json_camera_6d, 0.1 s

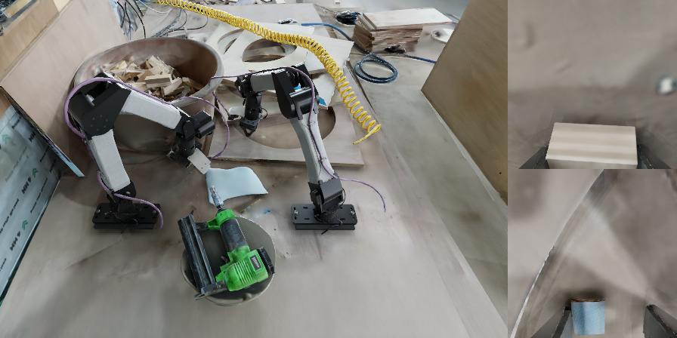R -18 -156 1133, -11 58 81, 31 -75 58, 32. L -248 -30 1025, -19 41 89, -53 72 -45, 35. Camera 793, 0 -63 -77
{"right": {"position": [-0.018, -0.156, 1.133], "rotation": [-0.943, -0.315, 0.103, 0.314, -0.750, 0.582], "gripper": 0.032}, "left": {"position": [-0.248, -0.030, 1.025], "rotation": [0.827, 0.557, -0.077, -0.529, 0.723, -0.445], "gripper": 0.035}}

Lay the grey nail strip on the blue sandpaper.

{"right": {"position": [-0.018, -0.146, 1.137], "rotation": [-0.947, -0.301, 0.112, 0.306, -0.740, 0.599], "gripper": 0.031}, "left": {"position": [-0.248, -0.030, 1.025], "rotation": [0.826, 0.558, -0.077, -0.529, 0.722, -0.447], "gripper": 0.000}}
